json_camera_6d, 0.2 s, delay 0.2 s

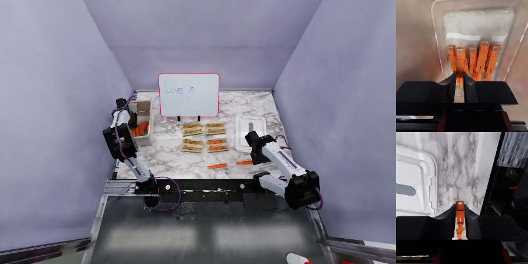R 345 173 921, 44 42 79, 9 86 -50, 22. L -431 -35 1041, -16 11 98, 99 1 16, 18. Camera 957, 0 -49 -87
{"right": {"position": [0.345, 0.173, 0.921], "rotation": [0.896, -0.288, -0.337, 0.087, 0.859, -0.505], "gripper": 0.022}, "left": {"position": [-0.431, -0.035, 1.041], "rotation": [-0.012, -0.994, 0.108, 0.987, 0.005, 0.159], "gripper": 0.018}}

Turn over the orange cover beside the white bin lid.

{"right": {"position": [0.345, 0.173, 0.921], "rotation": [0.896, -0.289, -0.337, 0.087, 0.859, -0.505], "gripper": 0.000}, "left": {"position": [-0.440, -0.038, 1.046], "rotation": [-0.003, -0.996, 0.095, 0.984, 0.014, 0.179], "gripper": 0.000}}
